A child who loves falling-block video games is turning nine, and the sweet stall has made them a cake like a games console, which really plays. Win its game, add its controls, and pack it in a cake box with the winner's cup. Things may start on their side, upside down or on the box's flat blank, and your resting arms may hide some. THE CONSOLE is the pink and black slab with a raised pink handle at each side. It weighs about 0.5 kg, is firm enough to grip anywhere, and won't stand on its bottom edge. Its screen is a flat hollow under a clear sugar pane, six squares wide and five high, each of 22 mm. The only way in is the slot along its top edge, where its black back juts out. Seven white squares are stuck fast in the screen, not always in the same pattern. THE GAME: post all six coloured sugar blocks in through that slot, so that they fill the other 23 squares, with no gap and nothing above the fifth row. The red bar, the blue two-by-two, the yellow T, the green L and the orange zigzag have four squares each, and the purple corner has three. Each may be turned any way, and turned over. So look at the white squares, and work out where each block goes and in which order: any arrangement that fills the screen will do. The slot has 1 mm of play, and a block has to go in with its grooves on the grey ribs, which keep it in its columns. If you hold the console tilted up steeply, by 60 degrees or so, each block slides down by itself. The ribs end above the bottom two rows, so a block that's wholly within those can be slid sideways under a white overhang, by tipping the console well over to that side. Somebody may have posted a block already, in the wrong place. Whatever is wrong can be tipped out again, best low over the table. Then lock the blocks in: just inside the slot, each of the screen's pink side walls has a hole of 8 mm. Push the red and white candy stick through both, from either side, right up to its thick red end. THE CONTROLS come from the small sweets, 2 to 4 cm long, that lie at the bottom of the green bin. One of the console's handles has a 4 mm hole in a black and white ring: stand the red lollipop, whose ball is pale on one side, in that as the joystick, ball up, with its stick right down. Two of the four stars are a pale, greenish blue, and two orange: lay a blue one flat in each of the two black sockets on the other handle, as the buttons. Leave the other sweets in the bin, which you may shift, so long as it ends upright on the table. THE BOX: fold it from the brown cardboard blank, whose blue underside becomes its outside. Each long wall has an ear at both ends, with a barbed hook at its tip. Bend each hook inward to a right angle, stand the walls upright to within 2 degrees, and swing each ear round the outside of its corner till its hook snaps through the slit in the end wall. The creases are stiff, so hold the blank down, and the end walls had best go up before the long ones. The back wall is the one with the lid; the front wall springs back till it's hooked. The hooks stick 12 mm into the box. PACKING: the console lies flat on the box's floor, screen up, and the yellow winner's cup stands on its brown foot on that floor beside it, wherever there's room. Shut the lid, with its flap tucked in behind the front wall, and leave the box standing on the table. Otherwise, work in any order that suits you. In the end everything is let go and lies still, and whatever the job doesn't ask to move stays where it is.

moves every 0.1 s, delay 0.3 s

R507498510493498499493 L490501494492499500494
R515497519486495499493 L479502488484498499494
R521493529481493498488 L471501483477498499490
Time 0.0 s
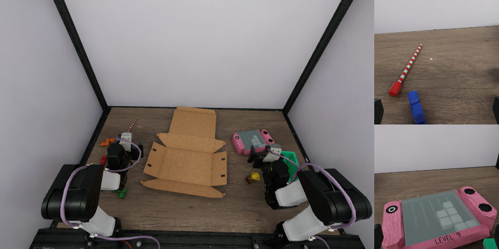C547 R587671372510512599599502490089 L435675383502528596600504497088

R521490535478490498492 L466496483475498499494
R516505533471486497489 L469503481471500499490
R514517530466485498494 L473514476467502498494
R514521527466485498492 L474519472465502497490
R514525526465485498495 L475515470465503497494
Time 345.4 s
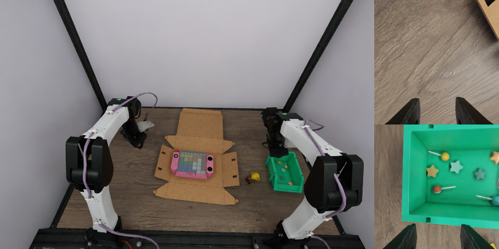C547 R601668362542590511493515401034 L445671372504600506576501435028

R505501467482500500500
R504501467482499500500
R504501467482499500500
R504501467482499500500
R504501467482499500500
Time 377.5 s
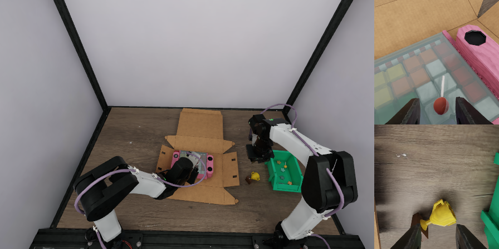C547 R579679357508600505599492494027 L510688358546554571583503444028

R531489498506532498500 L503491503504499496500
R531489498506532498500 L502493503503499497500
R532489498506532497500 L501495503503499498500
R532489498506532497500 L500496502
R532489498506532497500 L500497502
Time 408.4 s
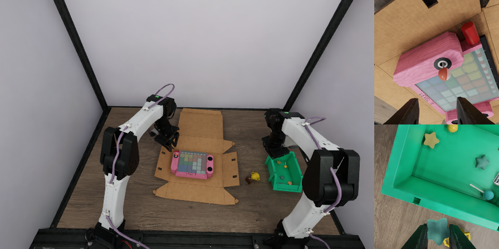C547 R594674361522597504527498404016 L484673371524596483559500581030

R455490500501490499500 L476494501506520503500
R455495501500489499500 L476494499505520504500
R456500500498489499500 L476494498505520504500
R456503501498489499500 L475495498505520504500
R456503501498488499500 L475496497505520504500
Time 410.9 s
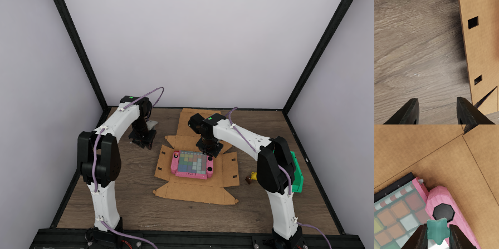C547 R528680368514597519580500440016 L454672370506600495594492466030

R502508497498498498500 L483497506506514503500
R501508496498498498500 L484496506506513502500
R501508496499498498500 L485497506506513502500
R501508496499498498500 L483497505506513502500
R501508496498498498500 L484496505506513502500
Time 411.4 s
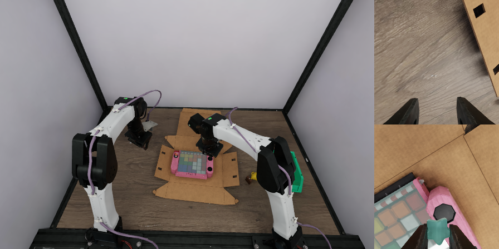C547 R528680368514597520580501441016 L450672371505600499585495447030

R501507496498498498500 L487496505505509502500
R501507496499498498500 L490497505504506502500
R501507496499498498500 L492498505503503502500
R501507496 L493498504503501502500
R502507497 L493498504503500502500
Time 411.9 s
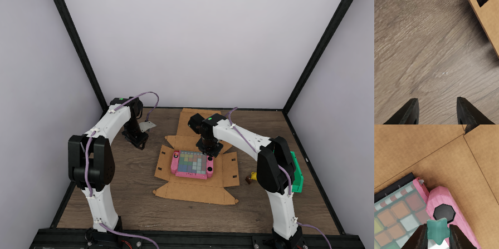C547 R528680368514597520580501441016 L447671371505600502576497435030

R502507497 L493499504503499502500
R502506497 L493498504503499502500
R501505498 L493498503502499502500
R501505498 L493497504502499502500
R501504498 L493497504502499502500
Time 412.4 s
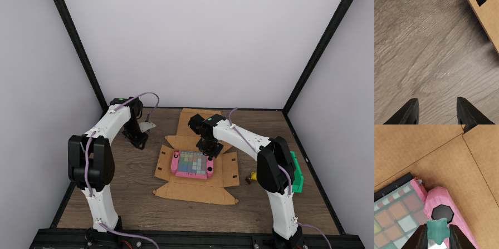C547 R528681368514597519581500441016 L447672371505600502575497434030

R501504498 L493497503502499502500
R501504498 L493497504502499502500
R501504498 L493497503502499502500
R501504498 L493497503502499502500
R501504498 L493497504502499502500
R501504498 L493497504502499502500
R500503498 L493497503502499502500
L493497504502499502500
L493497503502499502500
L493497503502499502500
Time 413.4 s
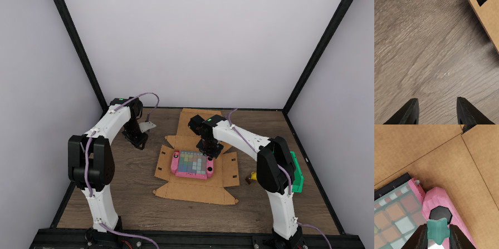C547 R528682368515597519581499441016 L447672371505600502575498434030

L493497503502499502500
L493497504502499502500
L493497503
L494497503
L494497503
L494497503
R500503500 L494497503
R500506500 L494497503
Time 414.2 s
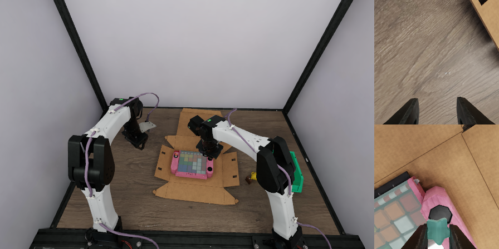C547 R528682367515597519581499442016 L446672371505600503575498434030

R500507500 L495497503
R500508500 L496497503
R499508500 L498497503
R499509500 L499498503
R499506500 L499498503
R499503501 L499498503
R499500502 L499498503
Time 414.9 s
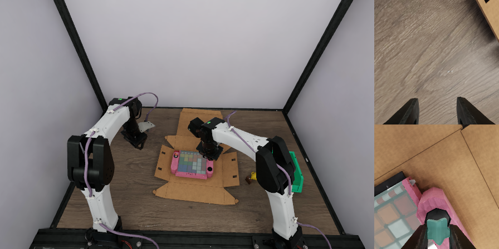C547 R529685367516597518581498442016 L445672371504600503575499434030

R499499502 L499498503
L499498503
L499498502
L500498502
L500498502
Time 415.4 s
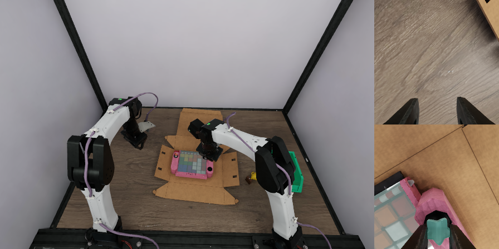C547 R528686367516597519581498442016 L445671372504600504575500434030

L500498501
L500498501
L500498501
L500498501
L500499501
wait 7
R499499501500500500516
R499499501500500500516
R499499500500500500512
hold
R501501499
R501501499
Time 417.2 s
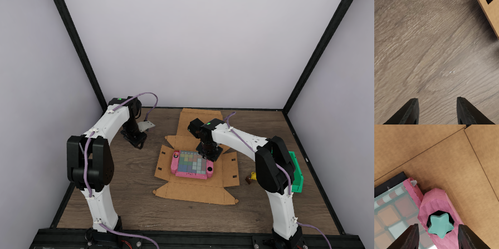C547 R528686367515597519581499442031 L445671372504600504575500434030

R501489499
R501478499
R501468499
R503465496
R506476492497500498500
R508488490496500497500
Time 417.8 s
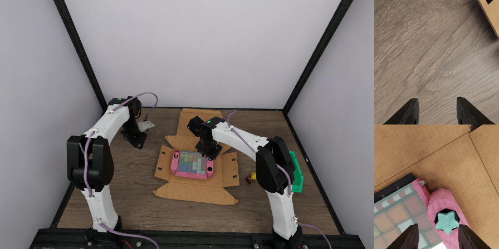C547 R527682369513597521581502442031 L445671372504600504575500434030

R509498490496500497500
R507499492496500497500
R505499494497500498500
R504499494
R503500495
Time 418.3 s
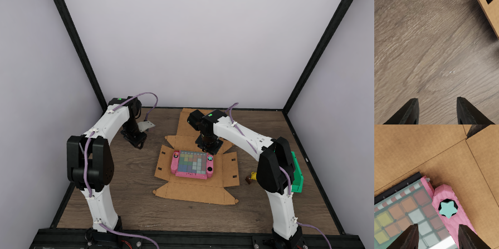C547 R527675369513597521581501442031 L445671372504600504575500434030

R503500495
R503500496
R503500496
R503500496
R502500496
R502500496
R503500496
R503500496
R503500496
R502500496
R502500496
R502500496
R502500497
R502500497
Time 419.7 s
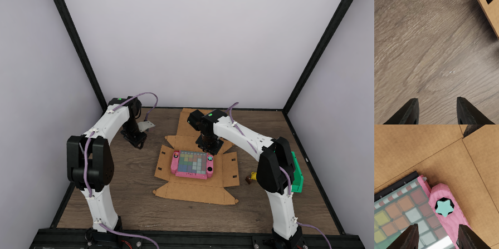C547 R527675368514597520581500442031 L445671372504600504575500434030

R501500497
R501500497
R501500497
R502500497
R517500495499506500500
R531500493499511501500
R530500492499510501500
R538495493500514502500
R538489494502517505500
R544492489502519505500
R533493491502516505500
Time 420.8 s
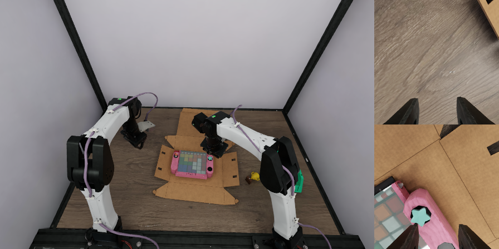C547 R534678366518597515578495438031 L445671372504600504575500434030

R532494490502516505500
R532496490501516505500
R541499487500519505500
R533497490500516505500
R532496490501516505500
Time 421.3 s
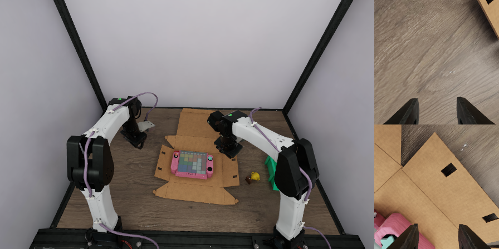C547 R548676364520597514567497425031 L445671372504600504575500434030

R532497488501516505500
R540499484500518505500
R532498487500515504500
R532497489501515504500
R531499488500515505500
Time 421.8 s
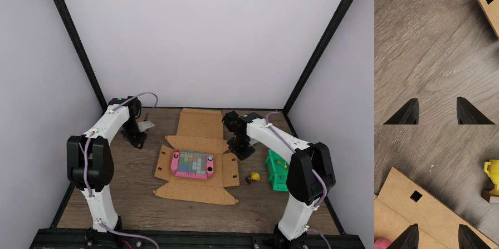C547 R562676361520598510552498415031 L445671372504600504575500434030

R539501484500518505500
R532500487500516504500
R531499487501515504500
R530499487501515504500
R538501484500518505500
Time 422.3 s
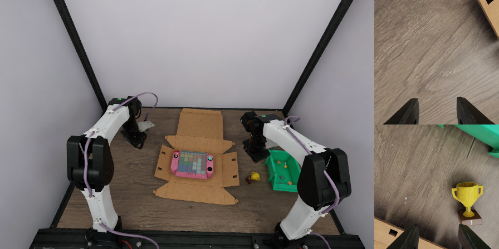C547 R577675358520598505535498406031 L445671372504600504575500434030

R531500487500515504500
R530500487500514504500
R529501486500514504500
R536501483499516505500
R529500485500514504500
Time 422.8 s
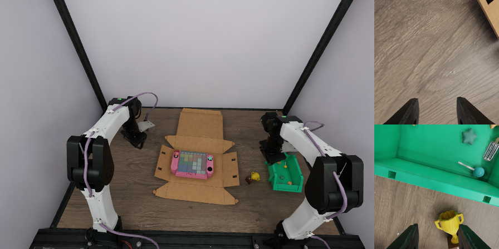C547 R591675355519598502516499401031 L445671372504600504575500434030

R527502486500512504500
R522505486500510504500
R523506486499510504500
R524506487500510504500
R515505490500507504500
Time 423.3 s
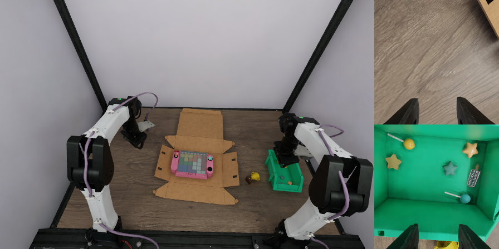C547 R604675352517598499499499400031 L445671372504600504575500434030

R506510493500504503500
R500514494500502503500
R497517495500501503500
R498517496500501503500
R498516497500501503500
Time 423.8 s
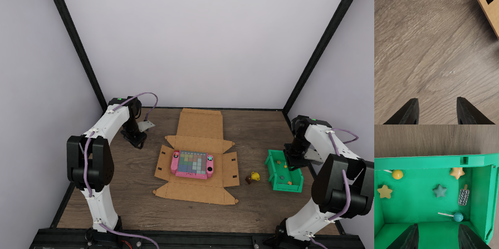C547 R612676349516599496488498401031 L445671372504600504575500434030

R499516497500501503500
R498517496500501503500
R498516495499501503500
R497513495499501503500
R497510496499501503500
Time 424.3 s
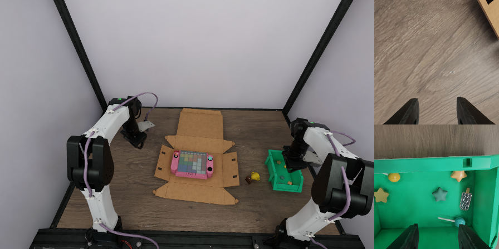C547 R612679349516599497488499401031 L445671372504600504575500434030

R497509495499501503500
R497509494499501503500
R497509494498501503500
R497509494498501503500
R497508494498501503500
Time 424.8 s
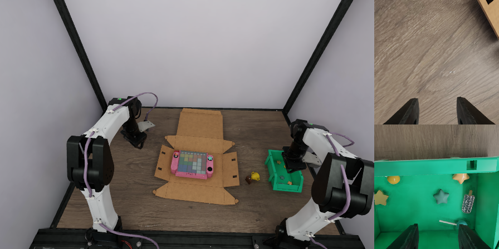C547 R613680349516599498488500401031 L445671372504600504575500434030

R497508494499501503500
R497508494499501503500
R497508494499501503500
R497507494499501503500
R497507494498501503500
R497507494498501503500
R497507494498501503500
R497507495499501503500
R497507495499501503500
R497507495499501503500
R497506495
R497506495
R498506495
R498506495
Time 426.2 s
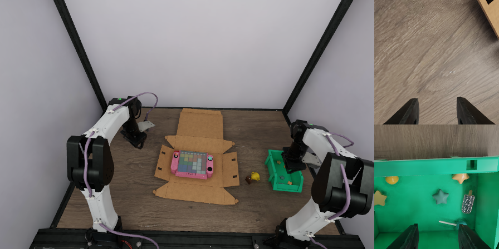C547 R613681349515599497487499401031 L445671372504600504575500434030

R498506495
R497506495
R497506495
R498505496
R498504497
R498504497
R498516497
R499526497
